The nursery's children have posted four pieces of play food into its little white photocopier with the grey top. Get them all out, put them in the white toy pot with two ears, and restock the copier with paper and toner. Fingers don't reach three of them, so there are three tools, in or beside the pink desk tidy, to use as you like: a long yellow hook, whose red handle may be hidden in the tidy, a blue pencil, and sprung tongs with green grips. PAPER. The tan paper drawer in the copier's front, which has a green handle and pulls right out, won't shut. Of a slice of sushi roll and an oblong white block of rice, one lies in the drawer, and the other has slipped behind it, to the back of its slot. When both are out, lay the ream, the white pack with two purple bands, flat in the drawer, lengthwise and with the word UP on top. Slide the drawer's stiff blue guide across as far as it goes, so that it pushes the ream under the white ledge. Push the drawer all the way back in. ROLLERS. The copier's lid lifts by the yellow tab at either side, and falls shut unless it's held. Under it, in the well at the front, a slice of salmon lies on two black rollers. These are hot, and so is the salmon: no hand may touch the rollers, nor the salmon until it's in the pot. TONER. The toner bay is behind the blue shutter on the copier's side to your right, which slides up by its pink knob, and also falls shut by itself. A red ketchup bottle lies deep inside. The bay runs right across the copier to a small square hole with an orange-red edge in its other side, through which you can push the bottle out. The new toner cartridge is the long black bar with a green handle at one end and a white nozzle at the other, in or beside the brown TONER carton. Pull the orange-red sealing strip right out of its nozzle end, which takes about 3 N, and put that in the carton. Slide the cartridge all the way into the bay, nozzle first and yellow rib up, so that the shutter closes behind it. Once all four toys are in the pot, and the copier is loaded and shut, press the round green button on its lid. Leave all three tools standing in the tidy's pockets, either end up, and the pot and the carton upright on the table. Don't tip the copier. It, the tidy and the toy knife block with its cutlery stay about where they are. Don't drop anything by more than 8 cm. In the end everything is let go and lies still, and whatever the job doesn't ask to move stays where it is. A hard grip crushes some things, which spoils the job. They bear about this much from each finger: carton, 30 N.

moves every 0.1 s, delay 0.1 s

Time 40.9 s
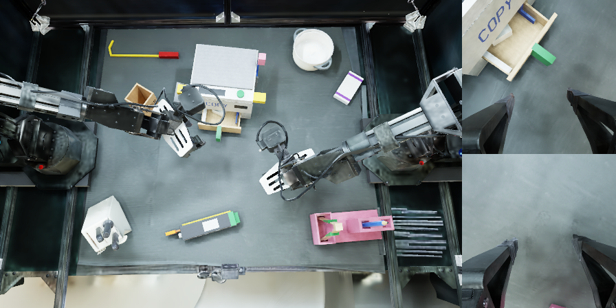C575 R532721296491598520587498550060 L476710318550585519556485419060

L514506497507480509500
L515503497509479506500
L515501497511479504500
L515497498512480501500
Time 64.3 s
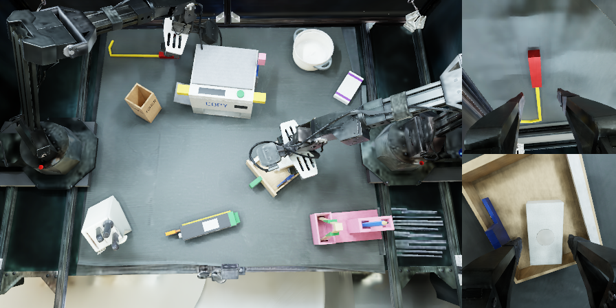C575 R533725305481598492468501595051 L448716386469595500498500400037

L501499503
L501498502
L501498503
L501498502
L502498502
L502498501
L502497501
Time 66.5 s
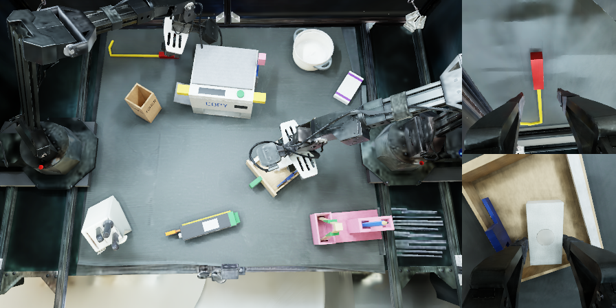C575 R533725305481598492468501595037 L449717387471596501499501400037

R501500500500500500464 L495524499
R501500500500500500464 L494524497498499503500
R500500500500500500464 L494523496498499503500
L494522496498499503500
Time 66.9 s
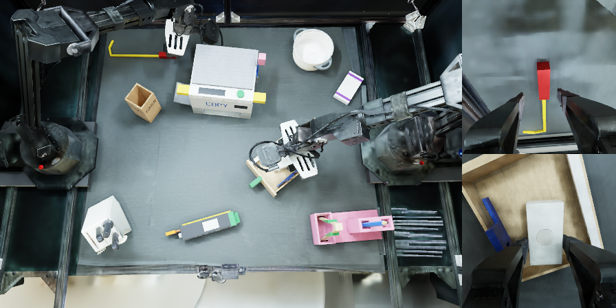C575 R533725305481598492468501595037 L449721389473596502499501400037

L494521496498499503500
L493517496498499503500
L493514495498499503500
L493511496499499503500
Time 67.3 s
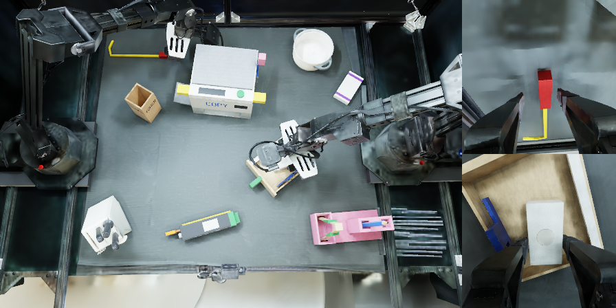C575 R533725305481598492468501595037 L449725389473596501499501400037

L493510496499499503500
L493510495498500503500
L494510495498499503500
R497493498 L496508496
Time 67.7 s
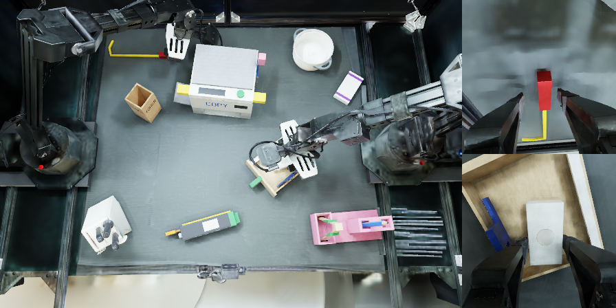C575 R533725305481598492468501595037 L449726388472596501499501400037

R495486496 L497504498
R494480496 L499501499
R493479498
R493480499
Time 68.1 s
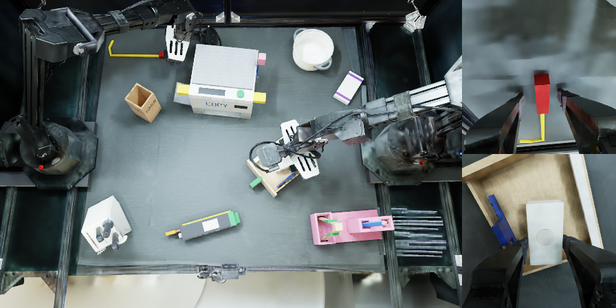C575 R534722305484598492468502595037 L448727388471596500500500400037

R493486500
R494488499
R494488499
R493487500
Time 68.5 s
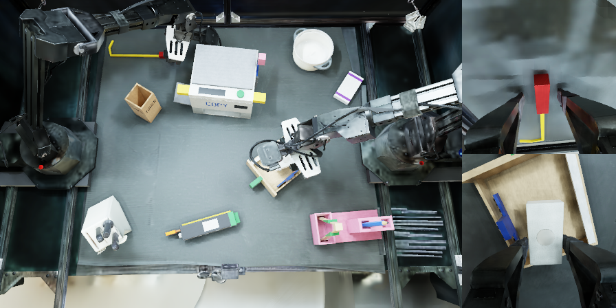C575 R534719305484598492468502595037 L448727388470595500500500400037

R494488500
R494488499
R494489499
R493489500500501503490
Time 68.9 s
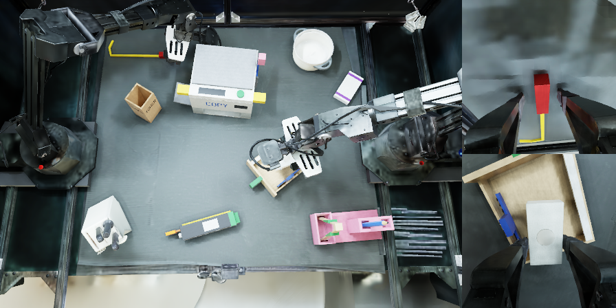C575 R534716305484598492468502595037 L448727388470595500500500400037

R493491500500501503490
R494493500
R493493499
R493494500
